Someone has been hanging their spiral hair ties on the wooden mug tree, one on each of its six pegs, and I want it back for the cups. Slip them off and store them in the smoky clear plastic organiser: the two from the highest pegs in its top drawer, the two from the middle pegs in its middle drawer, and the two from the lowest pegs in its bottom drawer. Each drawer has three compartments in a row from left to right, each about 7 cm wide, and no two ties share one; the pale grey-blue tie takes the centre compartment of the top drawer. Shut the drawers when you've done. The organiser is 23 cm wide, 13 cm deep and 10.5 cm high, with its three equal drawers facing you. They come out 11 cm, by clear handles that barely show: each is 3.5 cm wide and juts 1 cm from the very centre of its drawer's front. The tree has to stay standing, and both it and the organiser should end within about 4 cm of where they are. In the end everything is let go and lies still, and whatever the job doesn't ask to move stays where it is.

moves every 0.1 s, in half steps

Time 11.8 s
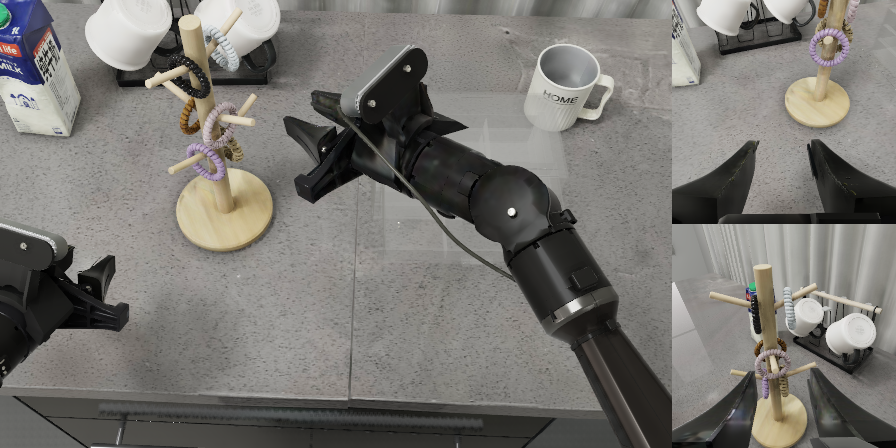C559 R491626357426524563566506575039 L435657334520555581597502475034

R435418489529470522500 L500494500
R457428478521478519500 L500494500
R476432469513484515500 L500494500
R490432462509488514500 L502494500
R494432462509488514500 L502494500
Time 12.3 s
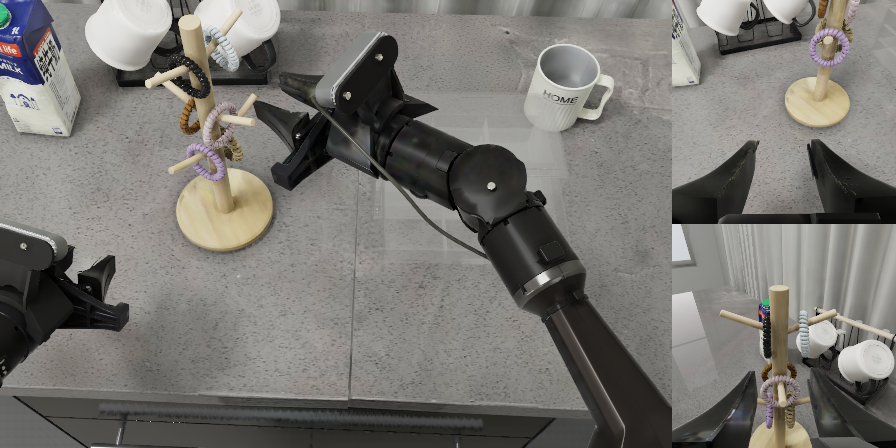C559 R485625360421517559560502580039 L435657334520555581597502475034

R494434460507488514500 L502494500
R494436460507488514500 L500494500
R494436460507490514500 L500494500
R496436462507490514500 L500494500
R496436462507490514500 L500494500
R496436462507490514500 L500494500
R496436462507490514500 L500494500
R496436462507490514500 L502494500
R496438462505490514500 L502494500
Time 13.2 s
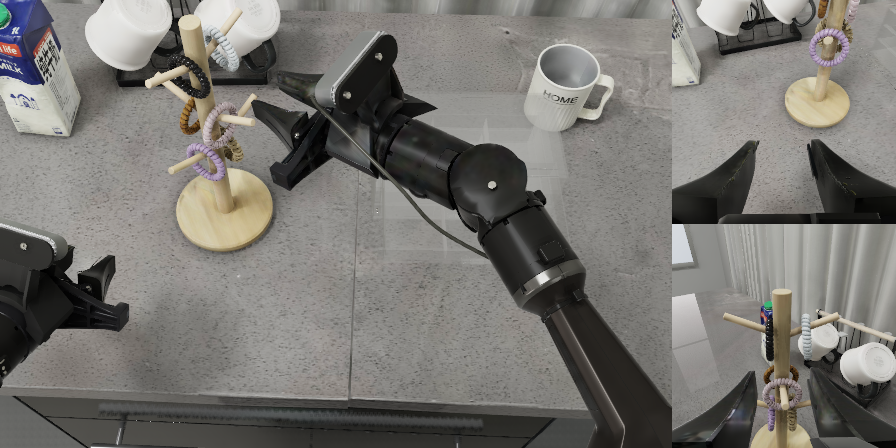C559 R485624360420516558559503580039 L435657334520555581597502475034

R496442464505490512500 L500494500
R498446466507492510500 L500494500
R498446466507492510500 L500494500
R498448468505492510500 L502494500
R498448468505492510500 L502494500
R498448468505492510500 L502494500
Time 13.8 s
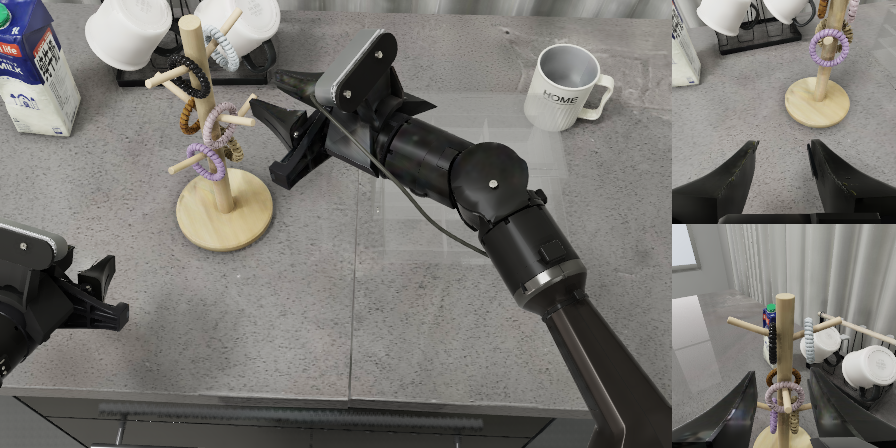C559 R485623360420516558559503581039 L435657334520555581597502475034

R498450468505492510500 L500494500
R500450470505494510500 L500494500
R501458474504494508500 L500496500
R501462478502496508500
R501466478502496508500
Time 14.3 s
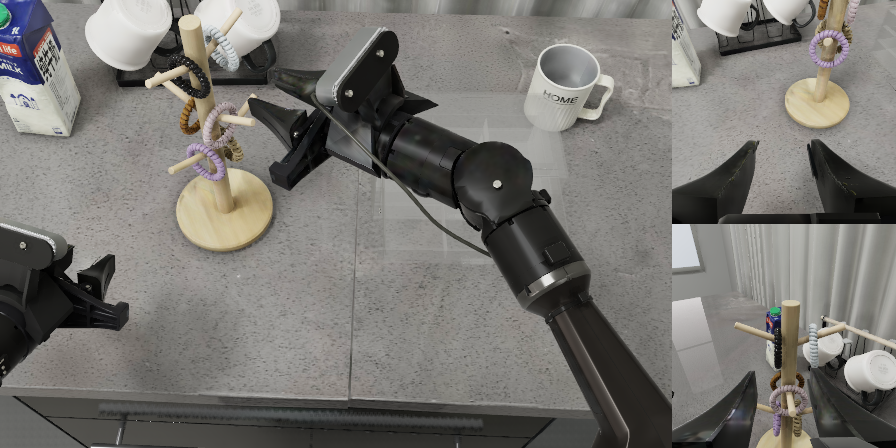C559 R485621358419514557558502582039 L435656334520555581597502475034

R501466480502496508500
R501466480502496508500
R501468480502496508500
R501468480502496508500
R501468480502496508500
R501470482502496506500
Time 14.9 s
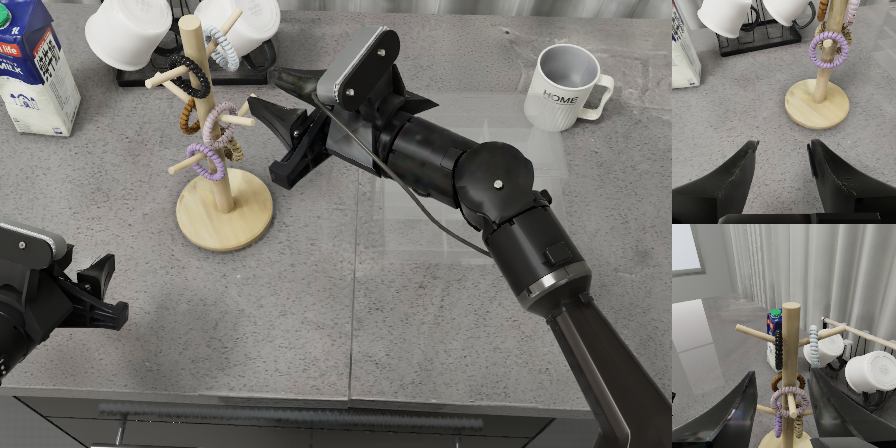C559 R485620358419514557558503582039 L435656334520554582597502475034

R501470482502496506500
R501470482502496506500
R501470482502496506500
R501470482502496506500
R501470482502496506500
R501470482504496506500
R501470482504496506500
R501474484502496506500
R501476486502496504500
R501478488
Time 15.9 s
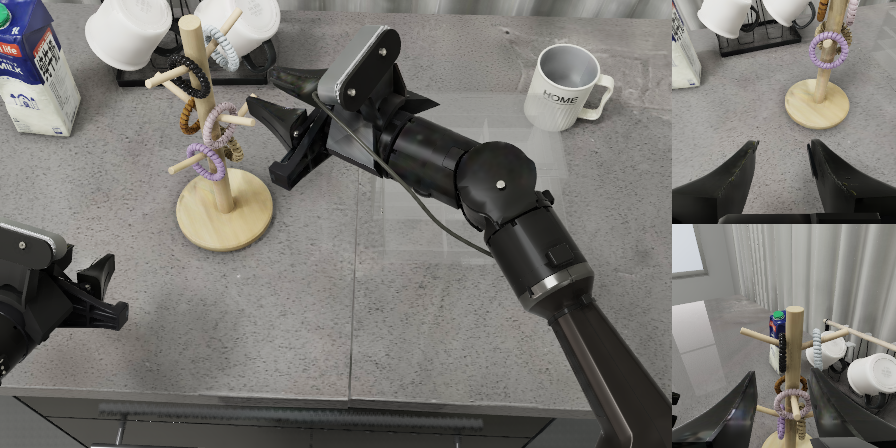C559 R484619357418513556557503582039 L435656334520554582597502475034

R501478488
R501482490
R501484490
R503484490
R510498536506506504500
R518514581510512503500
R493518591510512501500
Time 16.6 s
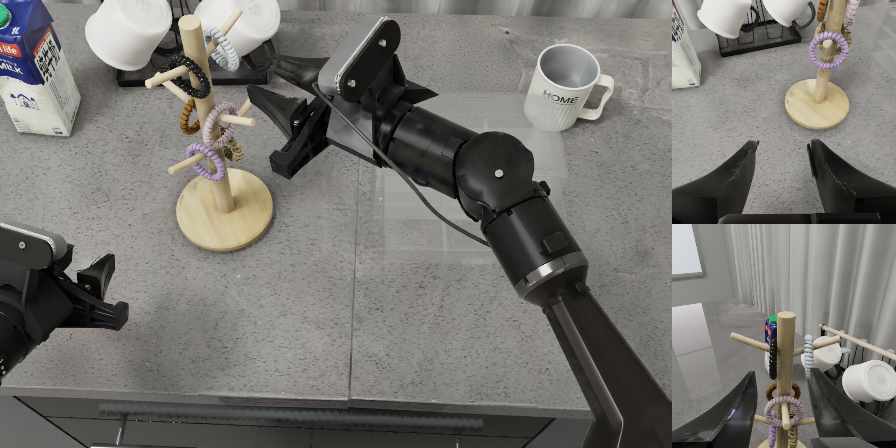C559 R484620363419511557558501582039 L435656334520554582597502475034

R466520582506510502500
R449508559504504502500
R446496541506502504500
R455490526504502504500
R469484522504502504500
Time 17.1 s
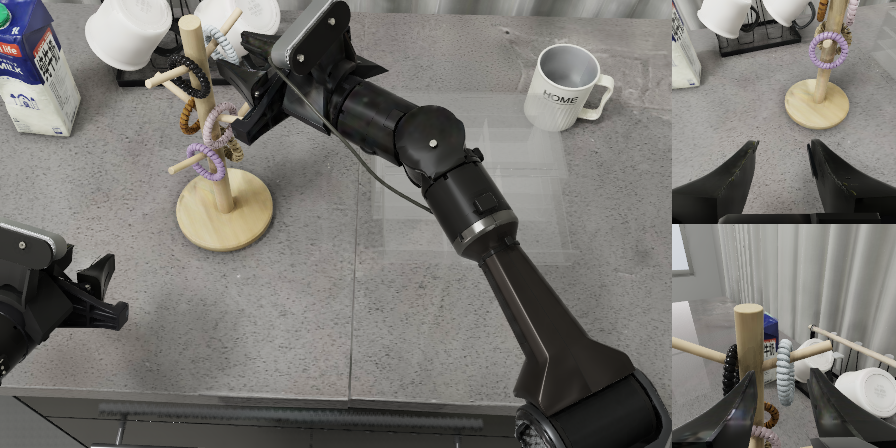C559 R475626376420511560560499580039 L435656334520554582597502475034

R483480515504504504500
R492476508506504504500
R498472500506502504491
R504468496506502504491
R506466494506502504472
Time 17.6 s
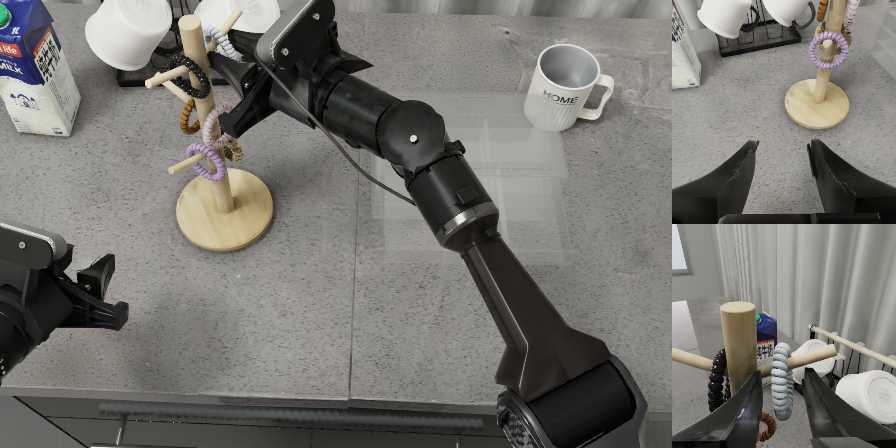C559 R472628378421511560560499580025 L435656334520554582597502475034

R506468492504502504476
R506468492504502504488
R506470492504502504500
R512456497506502504500
R518442503506504506500
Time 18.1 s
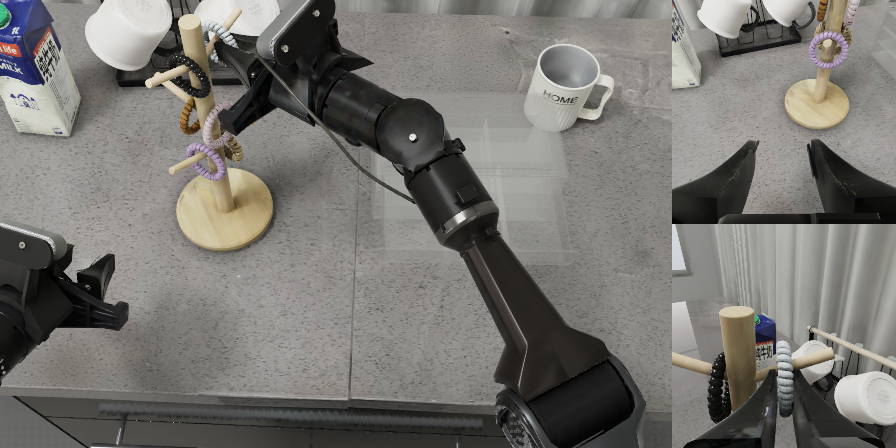C559 R472626379421510560561499580010 L435656334520554582597502475034

R527438511506504506490
R537440518504504506490
R545444526506508506491
R548446529506510506491
R550444529511518509504
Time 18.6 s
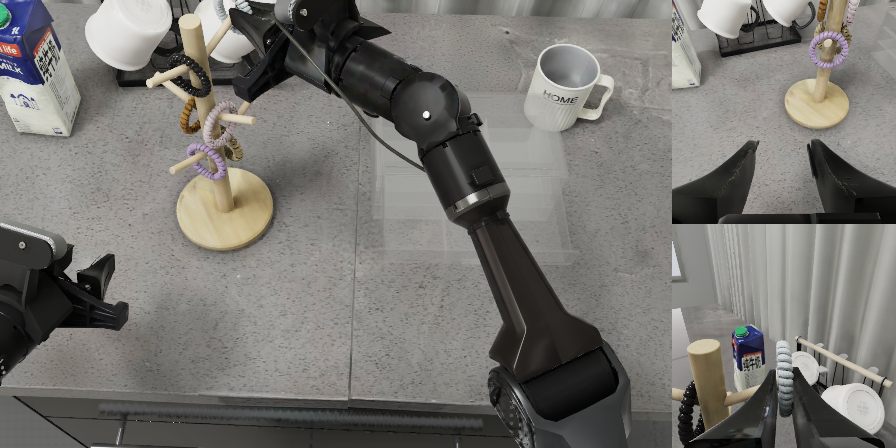C559 R477621384422509562563499578010 L435656334520554582597502475034

R554440529515522515490
R575452518522524495500
R599460511529524474504
R613476484527518452500
R616486462525514441490
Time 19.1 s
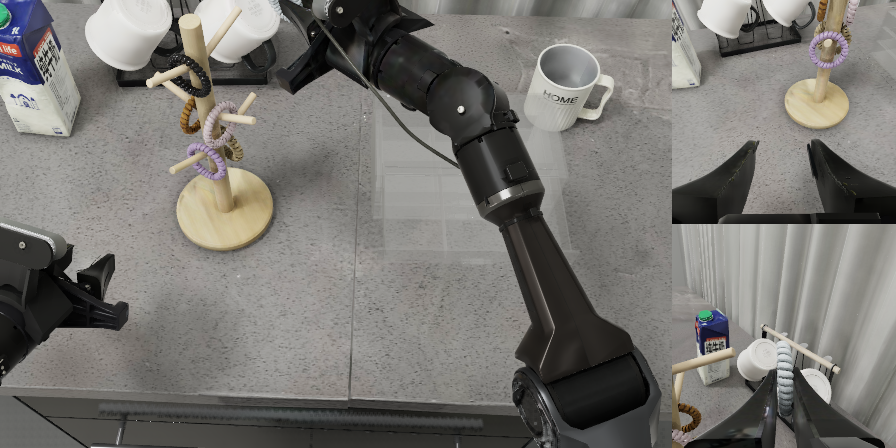C559 R491622388431515570568483571010 L435656334520554582597502475034

R611508440520508433490
R604524432516504431504
R604538428514502429500
R604546426512502429490
R606552426512502427490
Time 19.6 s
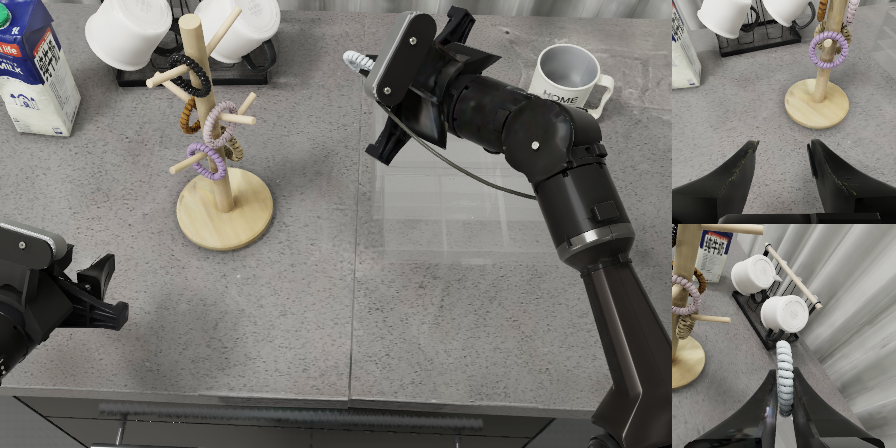C559 R511633373443543570550450571010 L435656334520554582597502475034

R608556426512500427504
R610560426512498425500
R612564428512496425490
R607564436510494427490
R603564444510494429504
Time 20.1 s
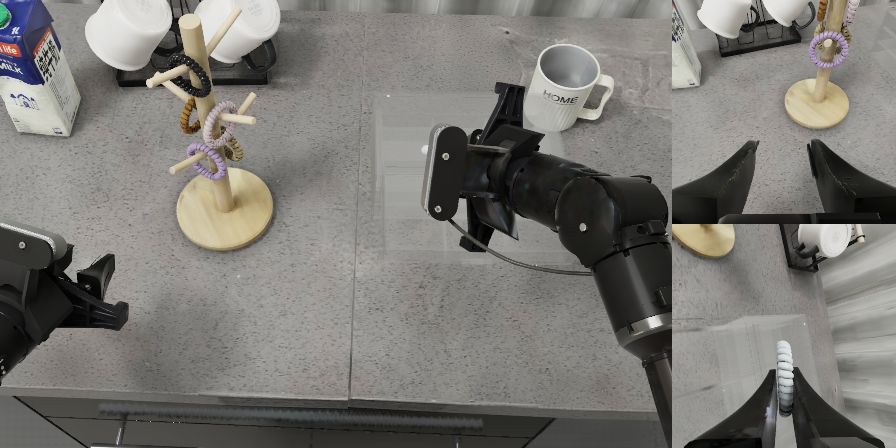C559 R532646356465563570515430570010 L435656334520554582597502475034

R586558461511494437500
R573552474509494443490
R552546493509492451490
R538542506512490457504
R523526513510492471500
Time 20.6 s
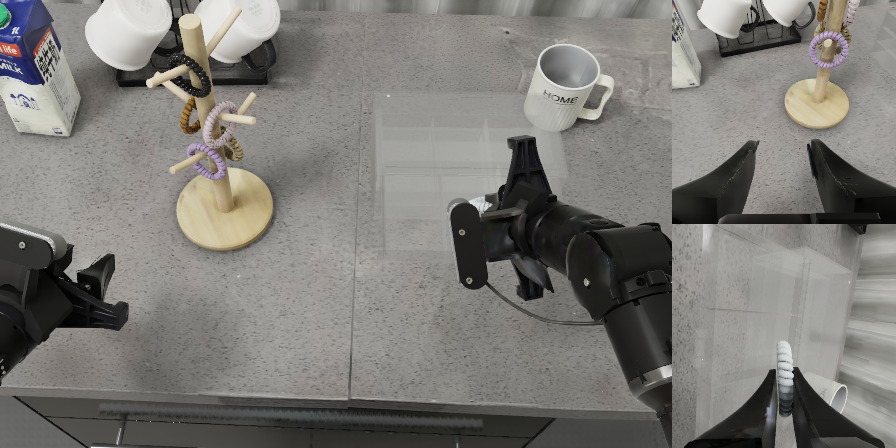C559 R543656349482571568487429569010 L435656334520554582597502475034

R511510515509496483490
R507498516510498491490
R505496516510500493504
R505496516510500493500
R505498516508500494490
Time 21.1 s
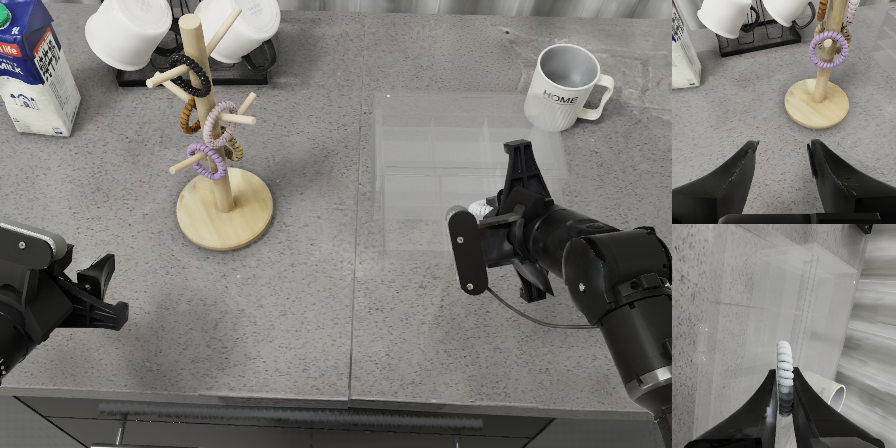C559 R543657349483570569484429569010 L435656334520554582597502475034

R505500516508500494490
R507500516508500494504
R507500516508500496500
R505498516508500496490
R507498516508500496490
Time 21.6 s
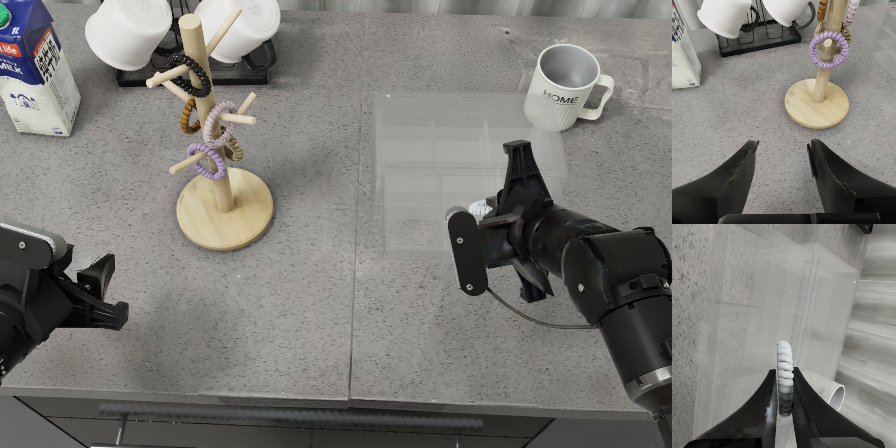C559 R543657349483570569483429568010 L435656334520554582597502475034

R507498516508500496504
R507498516508500494500
R501514526508500494490
R494528536508500496490
R489540547508500496504
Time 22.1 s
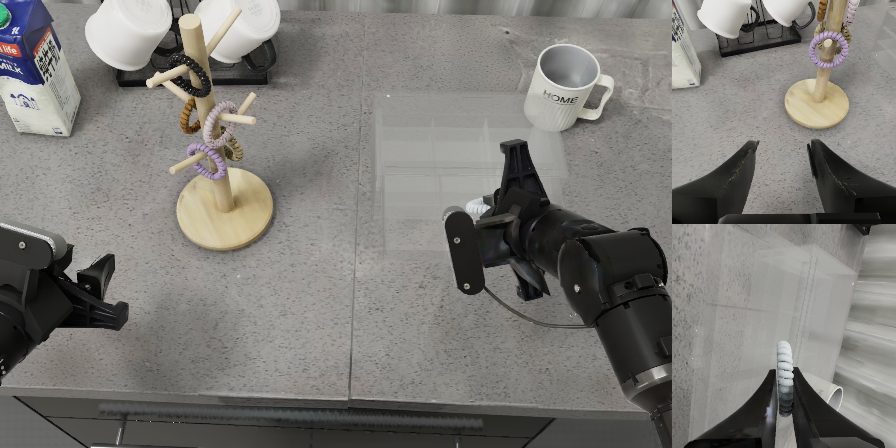C559 R542658350483569570483428567010 L435656334520554582597502475034

R485548553508500494500
R488556545508500494490
R492562534508500496490
R497552524508498496504
R499538520506498496500
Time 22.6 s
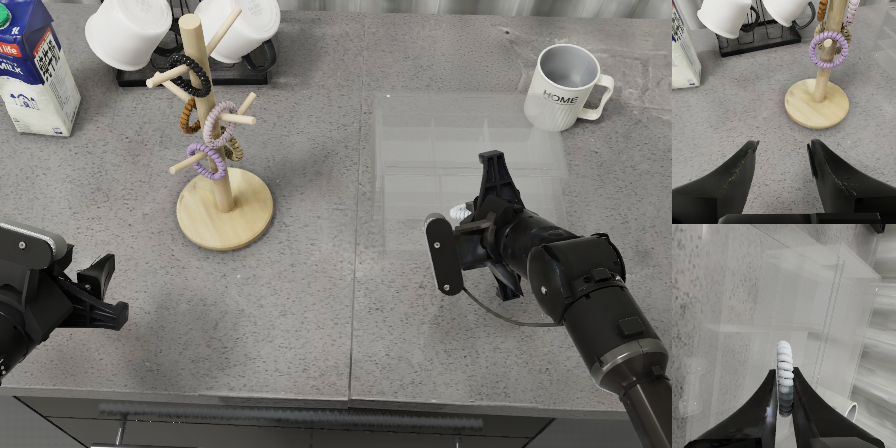C559 R540669354483570570483428567010 L435656334520554582597502475034

R499520518508498496508
R501510516508498496500
R501506516506498496514
R501506514506498496511
R502496508506498496506
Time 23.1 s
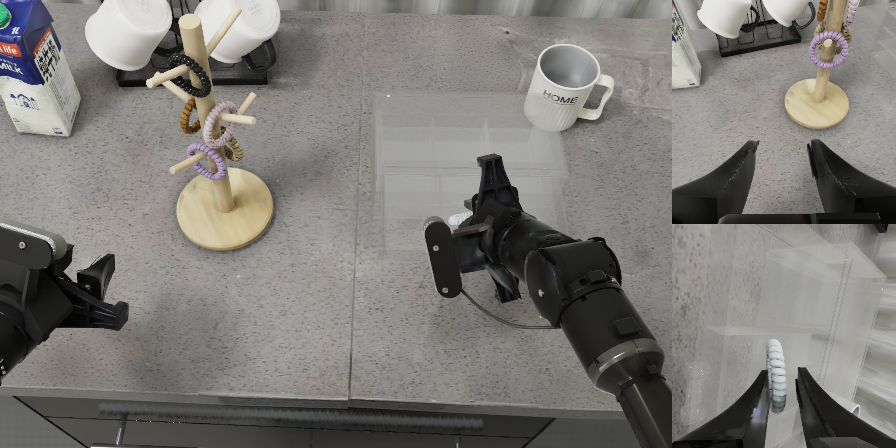C559 R540670355484569570483428567021 L435656334520554582597502475034

R506488500506498496500
R511470487506500496500
R515454475506500496500
R493436478503508516500
R471422488500516538500
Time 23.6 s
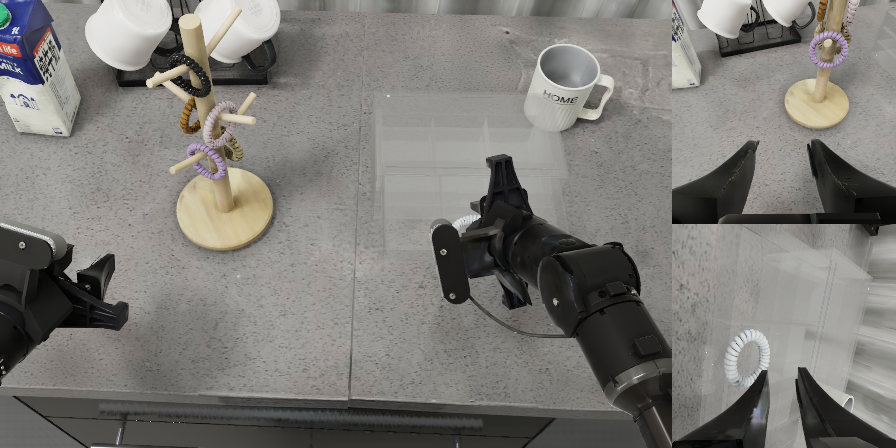C559 R540663350482569570487427568021 L435656334520554582597502475034

R436420503495520556500
R407426513490520569500
R391426520488516573505
R383430522486514575505
R381428524484514575506
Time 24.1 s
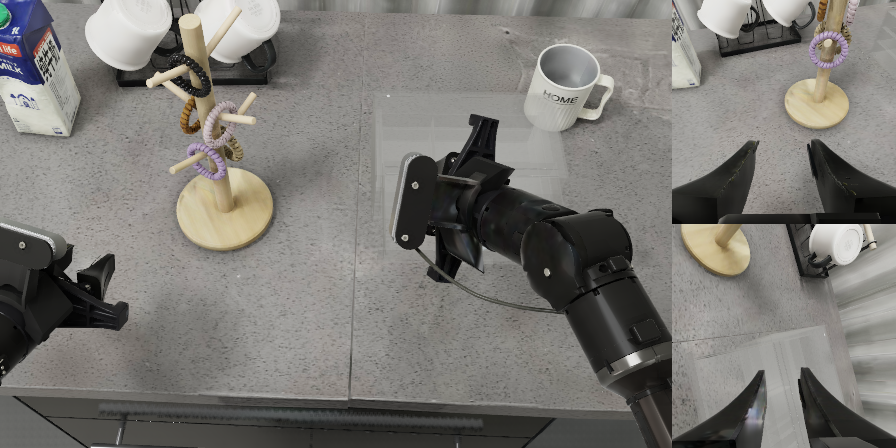C559 R520646351460561569528437572026 L435656334520554582597502475034

R379422527484514575500
R381418526484512575505
R383414528486512577500
R391414528488510575506
R399414530488510571500
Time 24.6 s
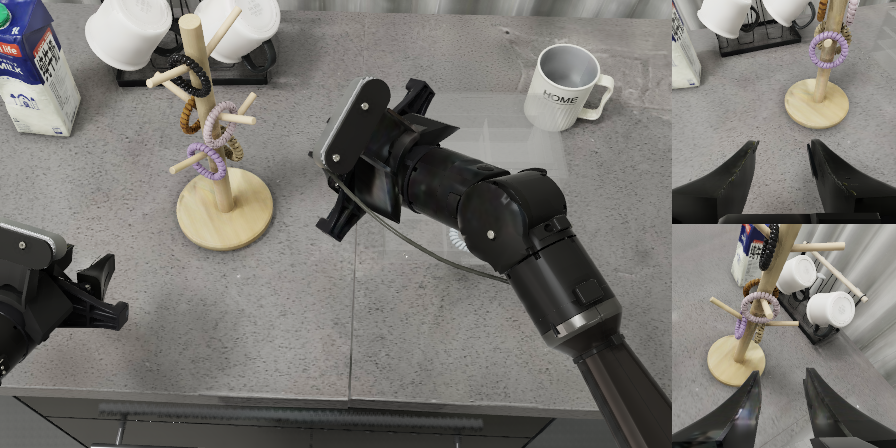C559 R496632354439546565557468576034 L435656334520554582597502475034

R416424531489510563500
R428434530491510557500
R442448531495510548500
R450458533496510542500
R471464528500508530500
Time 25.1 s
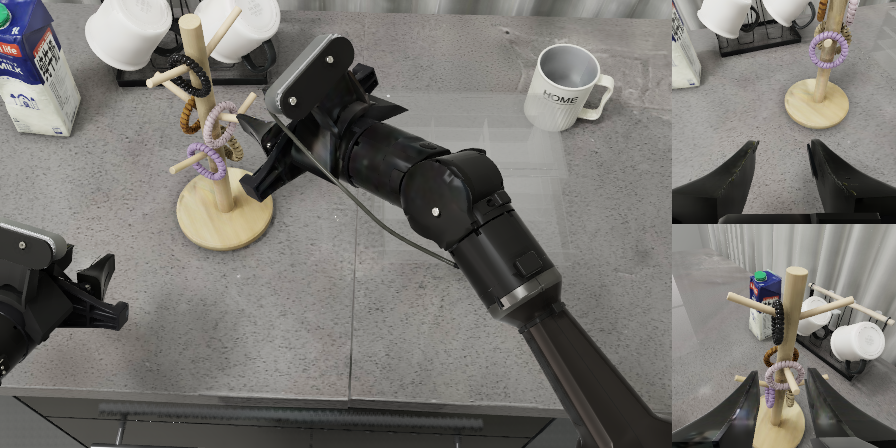C559 R481626358430533563565495575035 L435656334520554582597502475034

R489468519505508520500
R501468512509508512500
R505468510511506509500
R505470510509506510500
R505470510510506507500
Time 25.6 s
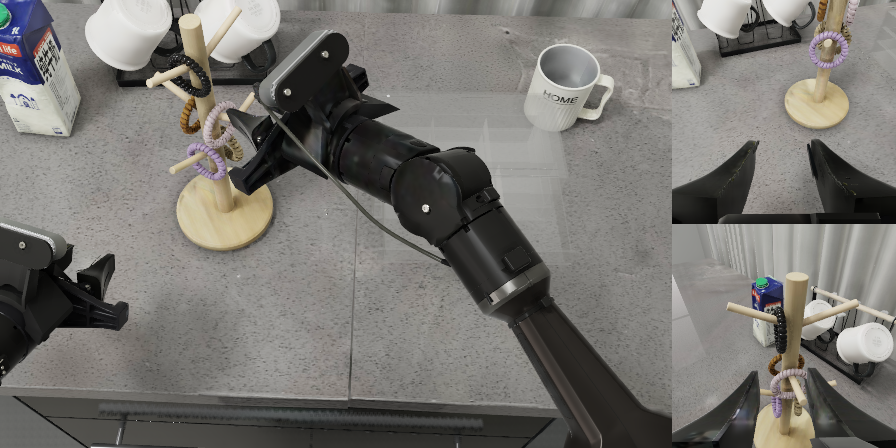C559 R479626358429532563566500575035 L435656334520554582597502475034

R507470512510506507500
R507470512510506507500
R507472512510506507500
R507472512510506505500
R507472512510506505500
R507472512510506505500
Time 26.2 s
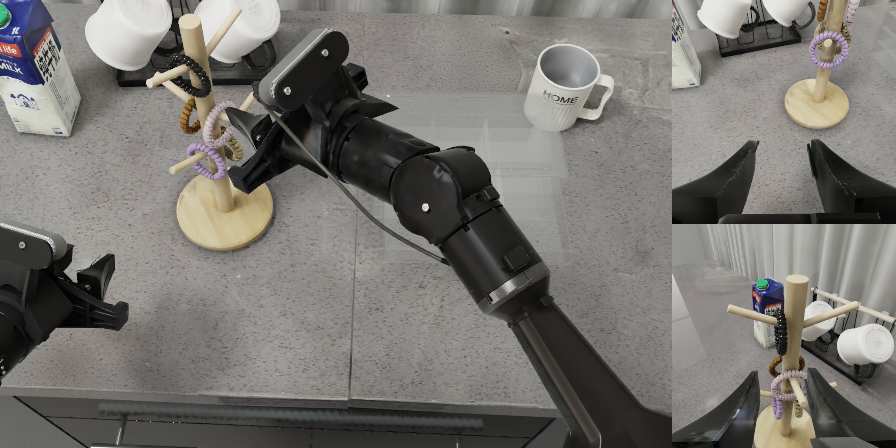C559 R479625359429531563566500575035 L435656334520554582597502475034

R509474510510506505500
R509474510510506505500
R509474510510506505500
R509474510510506505500
R509474510510506505500
R509474510510506505500
R509474510510506505500
R507478510508506504500
R504482506506504504500
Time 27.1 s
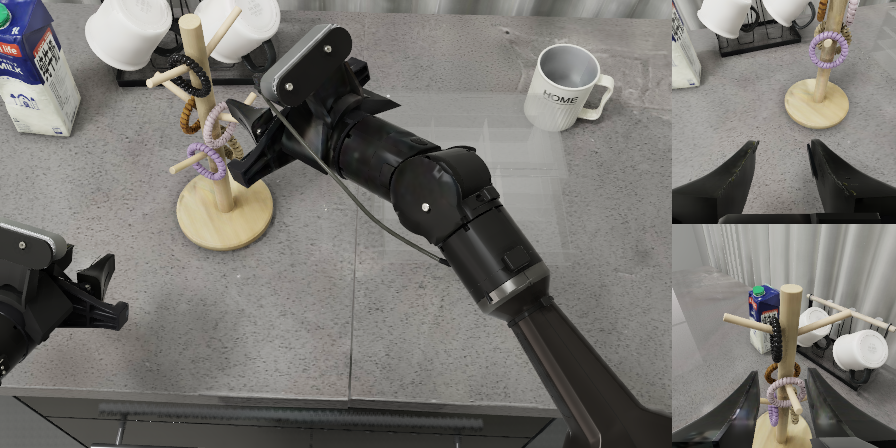C559 R479624360429528565567499574035 L435656334520554582597502475034

R504488502
R504490502
R502492500
R502492500
R502492500
R502492500
R502492500
R502492500
R502492500
R502494500
R502494500
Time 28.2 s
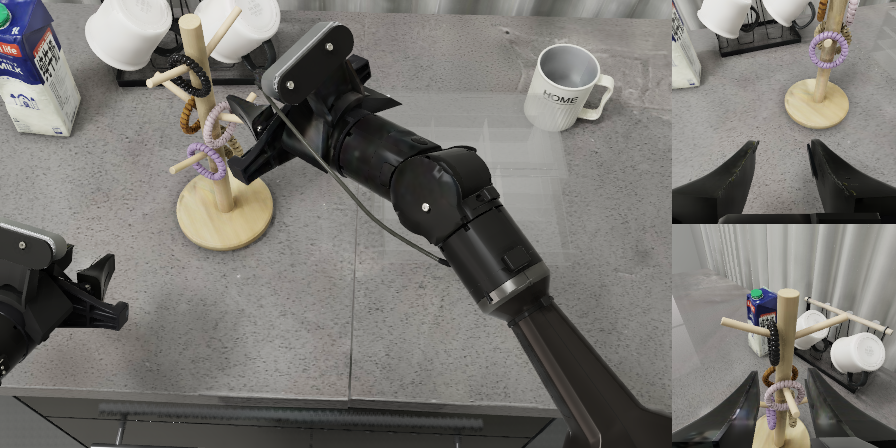C559 R480623360430527566568499573035 L435656334520554582597502475034

R502496498
R502496498
R502496498
R502496498
R502496498
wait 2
R502496498
R482502505502502500505
R463506512506502500505
R443512523506502502500
R434526536504502502500
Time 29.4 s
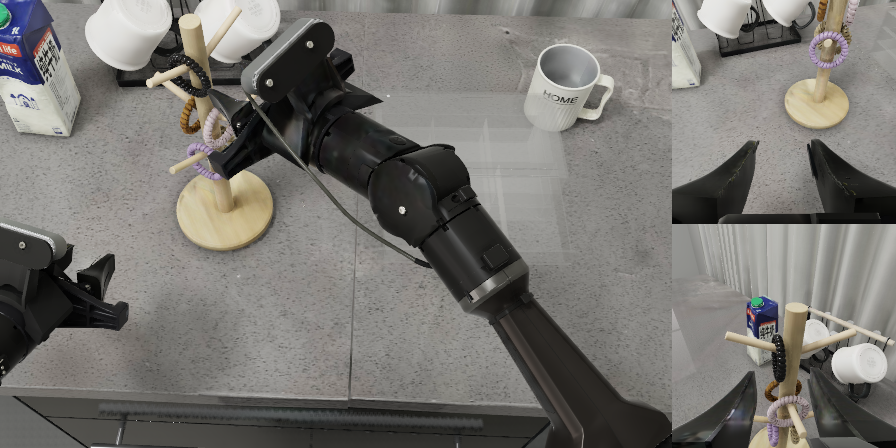C559 R474622362430524567569497573039 L435656334520554582597502475034

R440530539
R454526541502504502500
R472514530
R481504519
R490496509504502500493
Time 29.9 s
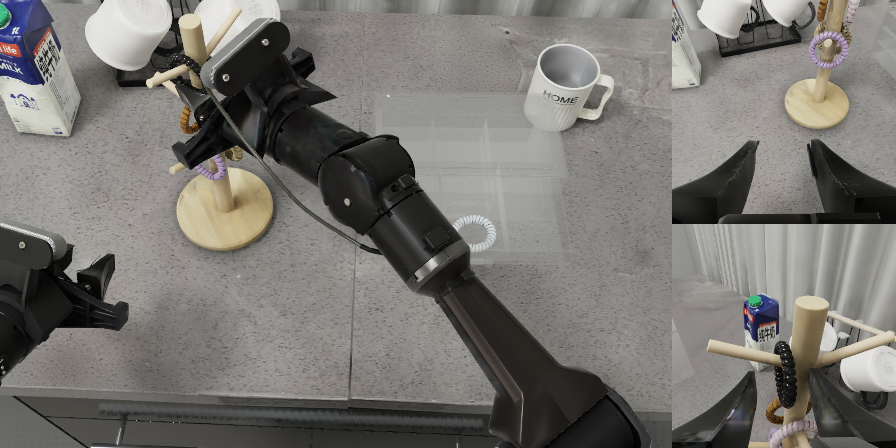C559 R466628368431524568570498572038 L435656334520554582597502475034

R496494502504502500493
R498494500504500500470
R498494500504500500473
R498494500504500500486
R500494500
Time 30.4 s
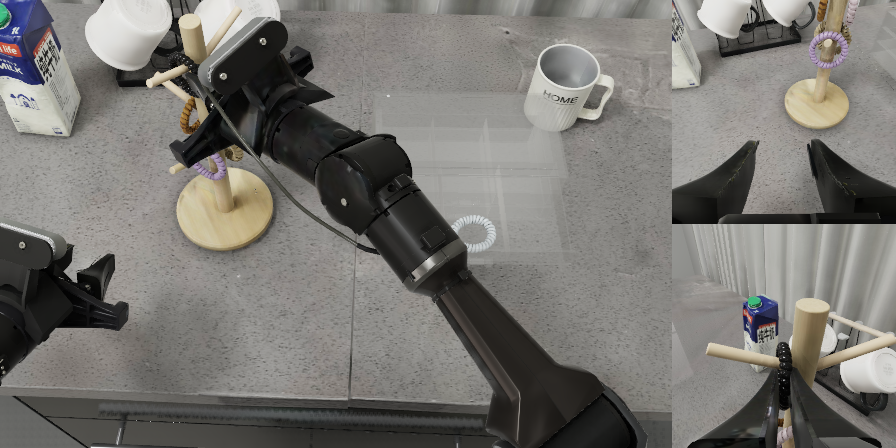C559 R466627368431524568570498572008 L435656334520554582597502475034

R496482494
R493470490
R489460477
R484460465
R478464455502500498500
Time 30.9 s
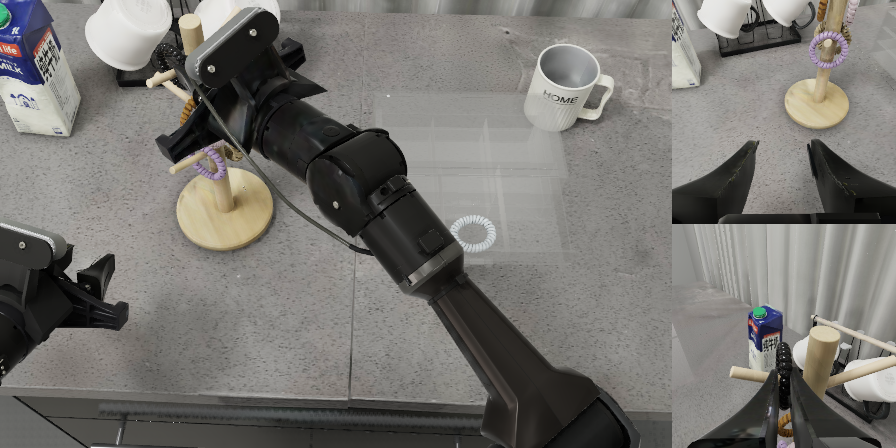C559 R464622365431522569570498571008 L435656334520554582597502475034

R475462449
R473460445504502500500
R475454443506502500500
R492472432511494481500
R510496419516486461500
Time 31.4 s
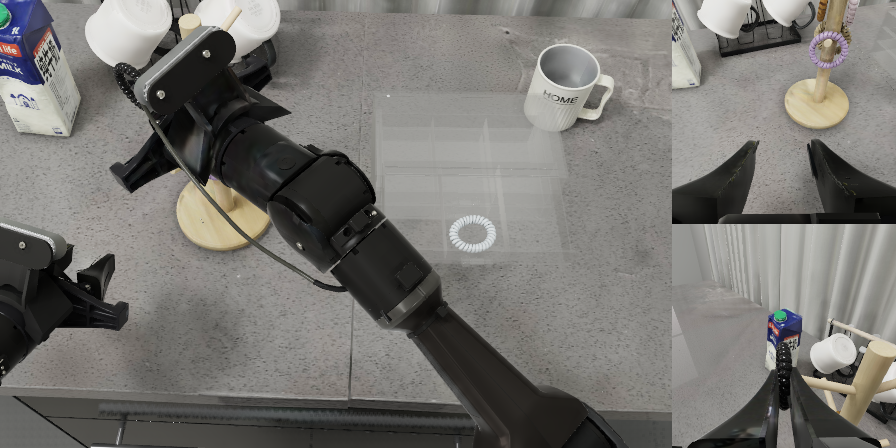C559 R458617354430524567568494573008 L435656334520554582597502475034

R557530435521484439500
R592556455524484425500
R623576481522488419500
R640588500522490419500
R649592508518490421500
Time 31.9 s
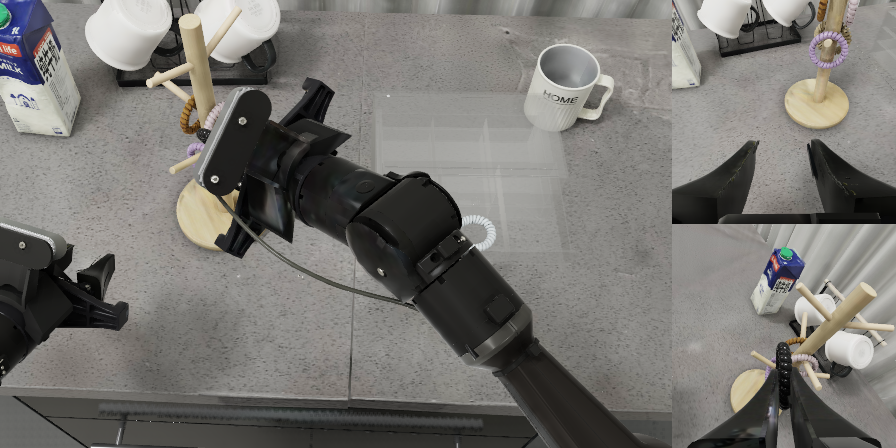C559 R479627346440547565547455576008 L435656334520554582597502475034

R649596510516488421500
R651596510514486421500
R653598510514486421500
R647598510512484423500
R641596510508484425500
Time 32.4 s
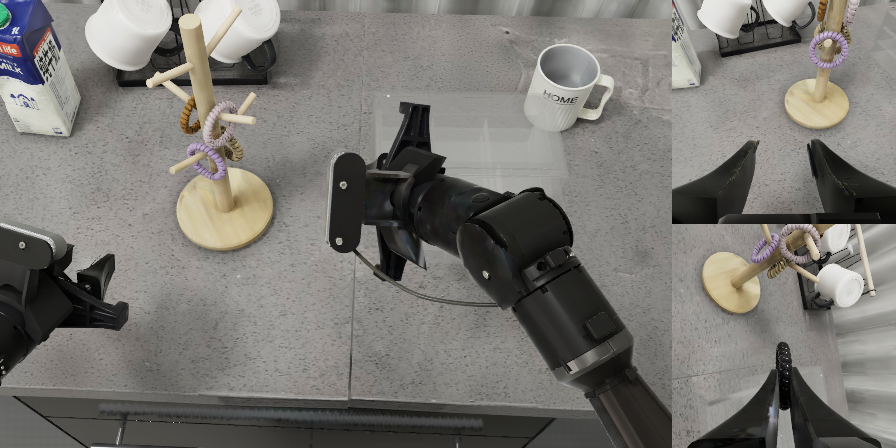C559 R509641347460563567511431572008 L435656334520554582597502475034

R621590511506484432500
R605588512505484438500
R579586516501484446500
R559584521499484452500
R535564518498488466500
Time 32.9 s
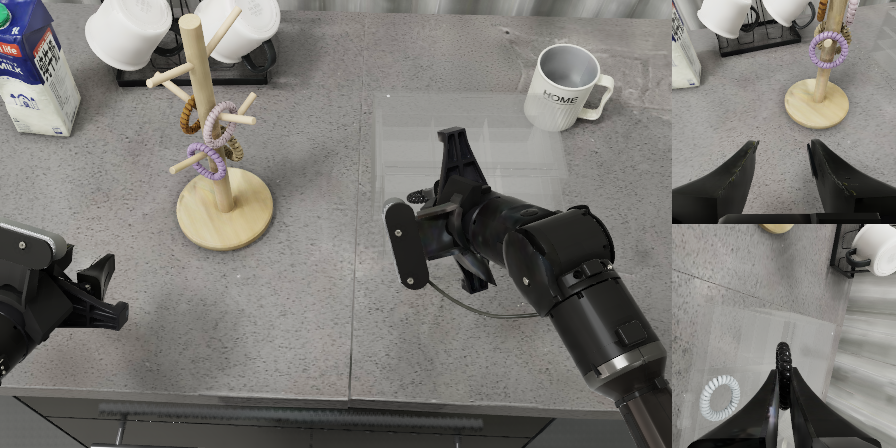C559 R526652349474569567480428566008 L435656334520554582597502475034

R521548513495494478500
R513538509493498486500
R513538509491500488500
R510538507491500490500
R510538507491500490500
R510538507491500490500
R510538507491500490500
R510538507491500490500
